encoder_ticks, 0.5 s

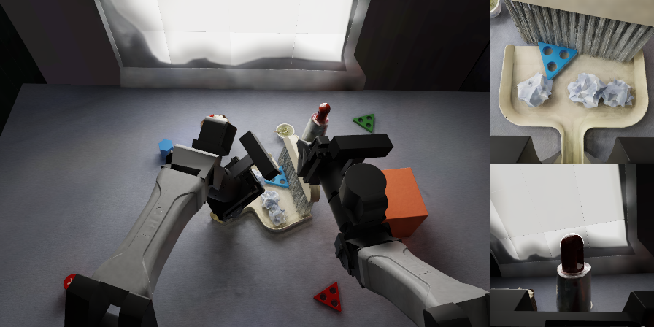R joints 11 123 72 49 0 14, 592 -120 139, 98 20 -4, 19 -95 -24, 31. L joints -20 153 141 -56 20 40, 524 27 17, 22 -44 -87, -90 -45 -1, 22. Camera 154 7 771, 54 -1 -84, -3 -100 0
2177,3448,2867,2601,2044,2204,31,1819,3786,3654,1412,2271,2500,22

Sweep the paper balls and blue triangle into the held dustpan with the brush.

2181,3440,2866,2579,2047,2213,0,1819,3786,3654,1411,2270,2500,0
